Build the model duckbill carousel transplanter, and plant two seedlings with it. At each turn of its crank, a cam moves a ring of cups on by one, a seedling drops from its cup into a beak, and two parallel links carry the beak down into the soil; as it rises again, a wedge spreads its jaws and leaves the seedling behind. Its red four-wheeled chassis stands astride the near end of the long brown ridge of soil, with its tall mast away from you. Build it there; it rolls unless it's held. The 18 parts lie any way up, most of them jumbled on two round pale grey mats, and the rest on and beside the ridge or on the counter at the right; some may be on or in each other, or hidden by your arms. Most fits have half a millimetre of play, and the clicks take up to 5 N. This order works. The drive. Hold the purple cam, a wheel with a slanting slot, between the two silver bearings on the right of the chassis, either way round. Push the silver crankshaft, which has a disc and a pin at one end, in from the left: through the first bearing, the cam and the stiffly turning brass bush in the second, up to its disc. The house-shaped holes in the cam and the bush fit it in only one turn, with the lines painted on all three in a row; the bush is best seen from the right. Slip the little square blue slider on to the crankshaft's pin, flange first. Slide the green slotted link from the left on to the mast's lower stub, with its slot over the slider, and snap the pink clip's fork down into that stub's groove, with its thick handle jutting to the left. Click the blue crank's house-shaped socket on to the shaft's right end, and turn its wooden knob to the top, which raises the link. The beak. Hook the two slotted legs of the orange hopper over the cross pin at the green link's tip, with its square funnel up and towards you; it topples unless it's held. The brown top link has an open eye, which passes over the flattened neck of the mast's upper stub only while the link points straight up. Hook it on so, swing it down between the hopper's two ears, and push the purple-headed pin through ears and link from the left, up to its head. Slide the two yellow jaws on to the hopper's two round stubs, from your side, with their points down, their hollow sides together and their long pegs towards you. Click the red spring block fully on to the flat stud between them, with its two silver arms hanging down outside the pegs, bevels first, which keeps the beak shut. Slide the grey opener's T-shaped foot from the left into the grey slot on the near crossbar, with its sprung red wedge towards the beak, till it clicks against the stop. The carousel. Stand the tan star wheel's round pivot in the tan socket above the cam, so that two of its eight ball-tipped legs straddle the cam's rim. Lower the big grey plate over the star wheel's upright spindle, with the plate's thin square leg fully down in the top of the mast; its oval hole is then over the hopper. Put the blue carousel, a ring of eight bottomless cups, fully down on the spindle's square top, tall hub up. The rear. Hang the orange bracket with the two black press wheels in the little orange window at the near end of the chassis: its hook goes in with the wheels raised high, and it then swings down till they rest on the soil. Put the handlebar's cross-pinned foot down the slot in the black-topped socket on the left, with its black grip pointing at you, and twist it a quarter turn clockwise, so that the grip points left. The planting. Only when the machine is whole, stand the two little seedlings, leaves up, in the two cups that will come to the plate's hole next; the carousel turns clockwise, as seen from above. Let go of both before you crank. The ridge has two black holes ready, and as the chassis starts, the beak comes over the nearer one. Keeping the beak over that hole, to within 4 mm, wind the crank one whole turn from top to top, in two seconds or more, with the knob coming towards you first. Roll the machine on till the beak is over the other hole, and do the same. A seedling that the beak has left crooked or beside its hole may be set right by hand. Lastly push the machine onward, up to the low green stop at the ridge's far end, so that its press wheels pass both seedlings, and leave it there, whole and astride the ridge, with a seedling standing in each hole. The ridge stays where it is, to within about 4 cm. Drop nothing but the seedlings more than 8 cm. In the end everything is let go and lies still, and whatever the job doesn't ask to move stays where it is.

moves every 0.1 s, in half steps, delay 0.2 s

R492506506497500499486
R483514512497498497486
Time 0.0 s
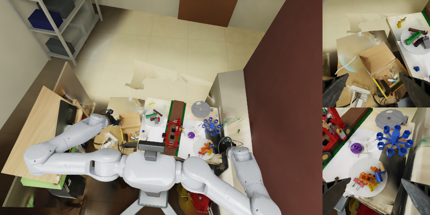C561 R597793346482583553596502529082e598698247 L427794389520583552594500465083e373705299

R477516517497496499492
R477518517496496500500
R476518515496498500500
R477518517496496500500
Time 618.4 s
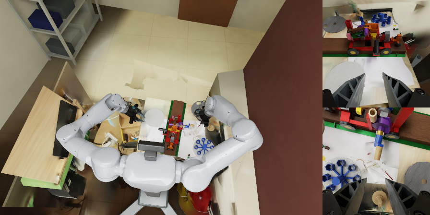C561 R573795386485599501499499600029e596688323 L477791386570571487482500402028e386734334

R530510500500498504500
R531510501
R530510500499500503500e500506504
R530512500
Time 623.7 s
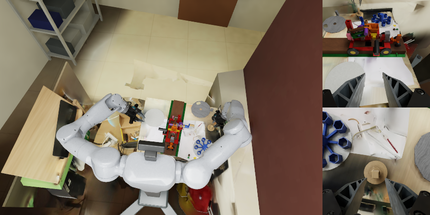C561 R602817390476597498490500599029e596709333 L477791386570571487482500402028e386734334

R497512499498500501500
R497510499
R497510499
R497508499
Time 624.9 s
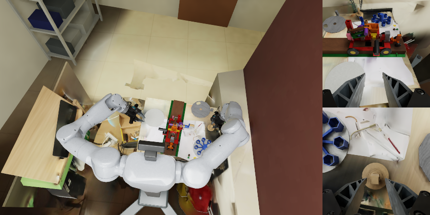C561 R601822390476597498490500599029e594713335 L477791386570571487482500402028e386734334

R497506499
R497506499
R498506501
R498506501
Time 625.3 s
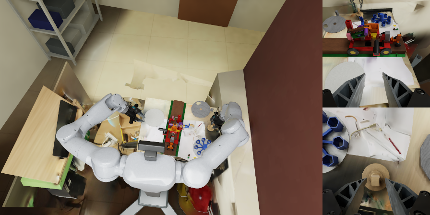C561 R601823390476597497490500599029e594713335 L477791386570571487482500402028e386734334

R500504500
hold
hold
R498500501500500500471
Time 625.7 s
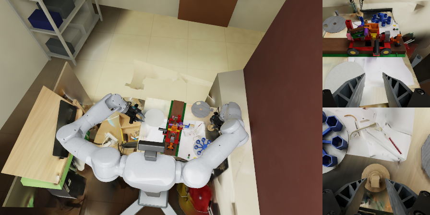C561 R601824390476597497490500599029e594714335 L477791386570571487482500402028e386734334

R498500501500500500471
R500500500500500500484
R500500500500500500489
R500500500500500500489
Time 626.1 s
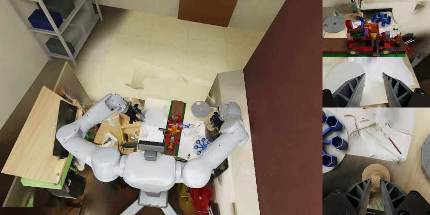C561 R601824390476597497490500599013e594714335 L477791386570571487482500402028e386734334

R500500500500500500489
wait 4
R498474501
R496446502
R471422500502504499490
R441416496502510499490
R418414493503510501490
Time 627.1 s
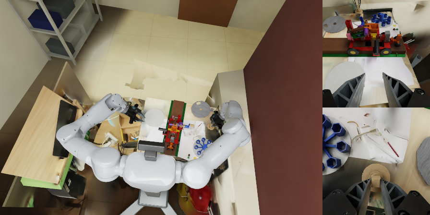C561 R599818390476597497490501600013e595709333 L477791386570571487482500402028e386734334

R413418493503510501490
R408424491503510501490
R406430492503510501490
R432452495503506501490
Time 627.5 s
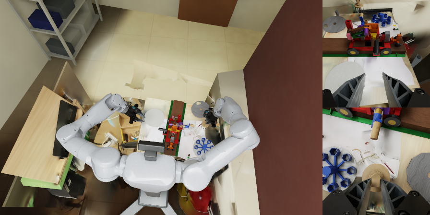C561 R583802388476597499499500600013e597695326 L477791386570571487482500402028e386734334

R460472498503504501490
R475484498
R475484498500502500490
R473484499500504500490
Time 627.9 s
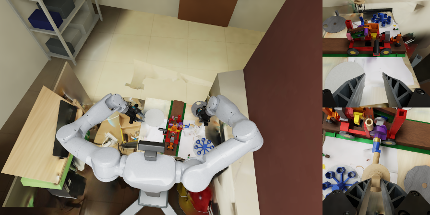C561 R570794387476597501504500600013e597689322 L477791386570571487482500402028e386734334

R471484500
R473486499502502499490
R475486498
R474486496500504500490
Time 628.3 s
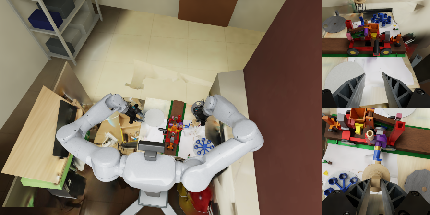C561 R565792386476597502506500600013e597687322 L477791386570571487482500402028e386734334

R473488499
R471490500502502499490e488484503
R471490498502504499490e488484503
R474490496
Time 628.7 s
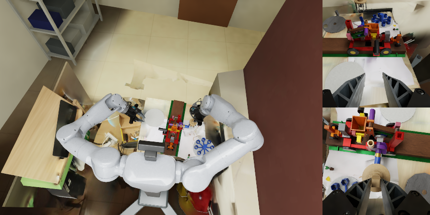C561 R559790386476597503509499600013e596686322 L477791386570571487482500402028e386734334

R474490496500502500490
R472490497500504500490
R474490496
R472494497502502499490
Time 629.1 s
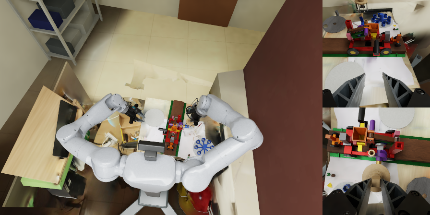C561 R554788385476597503512499599013e594683323 L477791386570571487482500402028e386734334

R473496499
R472498497500502500490
R474500496500504500490
R476502495
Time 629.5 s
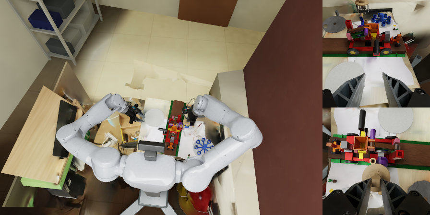C561 R548787384476597505514499599013e593683323 L477791386570571487482500402028e386734334

R480502496499502498490
R481500497
R482500495
R485502496500502500490
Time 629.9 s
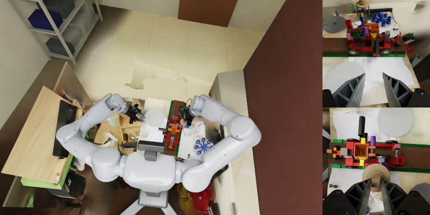C561 R544787384477597505516499599013e592682324 L477791386570571487482500402028e386734334

R489502496
R495506498
R497510499
R499512498
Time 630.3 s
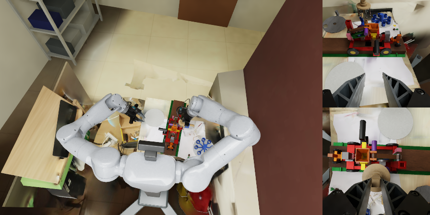C561 R541787384477597506517498599013e591682325 L477791386570571487482500402028e386734334

R500510500
R500508500
R498508501
R498508501
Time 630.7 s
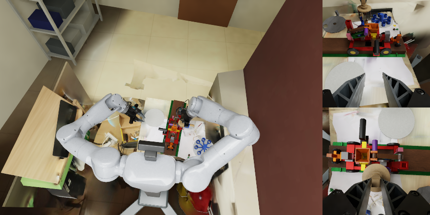C561 R541789383477597505517499599013e591683326 L477791386570571487482500402028e386734334

R500506500
R500506500
R501506502
R500506500
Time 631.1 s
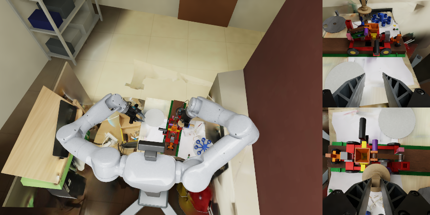C561 R541790383477597505517499599013e591684327 L477791386570571487482500402028e386734334

R501506502
R498506501
R498506501
R500506500
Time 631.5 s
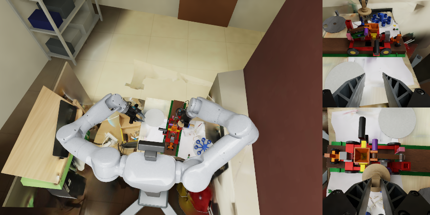C561 R541792383477597505517499599013e591684327 L477791386570571487482500402028e386734334

R500506500
R501506502
hold
hold
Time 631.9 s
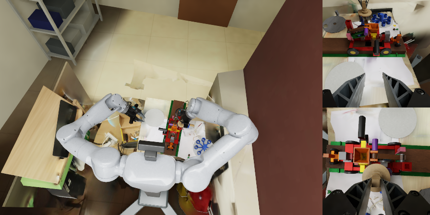C561 R540793383477597505517499599013e591685328 L477791386570571487482500402028e386734334

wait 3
R500502500500502500490
R502502499499502503490
R501504497
R502506499
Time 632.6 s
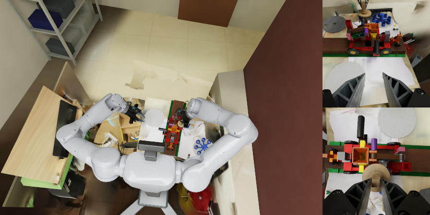C561 R540793384477597506517499598013e591685328 L477791386570571487482500402028e386734334

R502506499
R502506499
R502506499
R502508499
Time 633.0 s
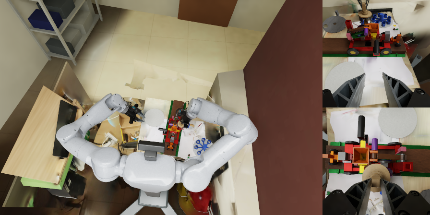C561 R540794383476597505518499598013e591685328 L477791386570571487482500402028e386734334

R502508499
R502508499
R502508499
R500508500
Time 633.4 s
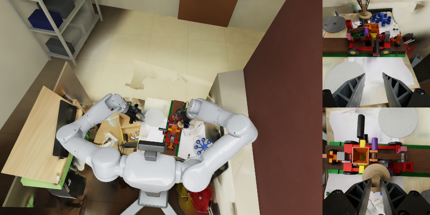C561 R540795383476597505518499598013e591686329 L477791386570571487482500402028e386734334

R500506500
R500506500
R500506500
R500508500
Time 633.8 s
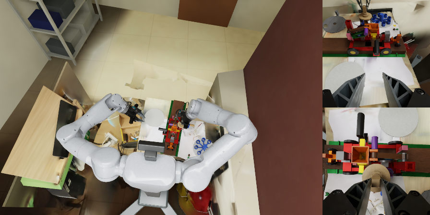C561 R541796383476597505518499598013e591687329 L477791386570571487482500402028e386734334

R500506500
R500506500
R501506502
R500508500
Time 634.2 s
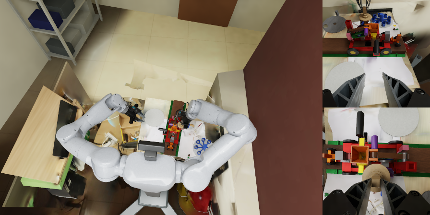C561 R541797383476597505518499598013e591687330 L477791386570571487482500402028e386734334

R500508500
R500506500
R500504500
R500506500
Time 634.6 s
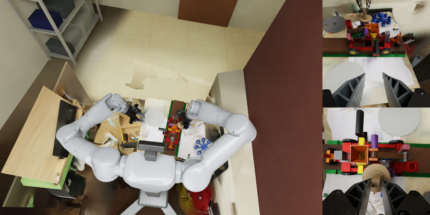C561 R541799383476597505518499598013e591688330 L477791386570571487482500402028e386734334

R500506500
R500506500
R501506502
R500504500
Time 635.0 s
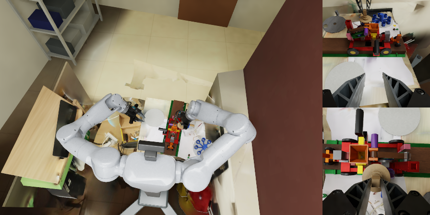C561 R541799383476597505518499598013e591688330 L477791386570571487482500402028e386734334

R500504500
R500506500
R500506500
R500500500
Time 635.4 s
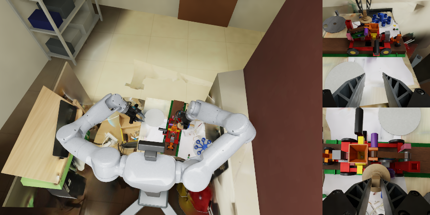C561 R541800383476597505518499598013e591689331 L477791386570571487482500402028e386734334

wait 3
R500500500500500500514
R500500500500500500513
R500500500500500500510
hold
hold
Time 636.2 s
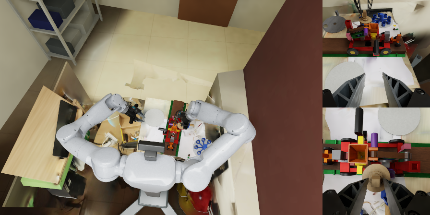C561 R541800384476597505518499598024e591688331 L477791386570571487482500402028e386734334

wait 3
R520488495
R541476493
R543478498503506501500
R533486505503510501500
R528490505503510501500
